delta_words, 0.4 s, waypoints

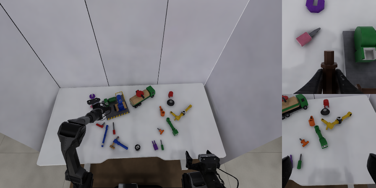R 276 824 199, -7 52 85, 100 5 5, 100. L -304 1015 551, -20 79 58, 94 -1 35, 16. Camera 1071, 0 83 56, 100 1 0

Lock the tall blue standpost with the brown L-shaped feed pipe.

R right 0 L right 2 down 1 away 3 tipaway 0 close 2
